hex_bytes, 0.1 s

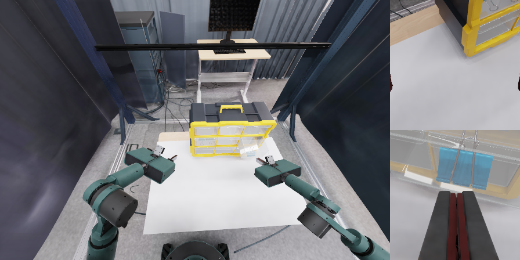R 305 588 287, -24 60 76, 96 0 30, 0. L -115 488 268, 35 64 68, 89 0 -46, 62. Base. Camera 754, 0 78 63, 100 0 0

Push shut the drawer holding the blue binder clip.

80F80D8488028307FFFFF80080080080080080045F800800800
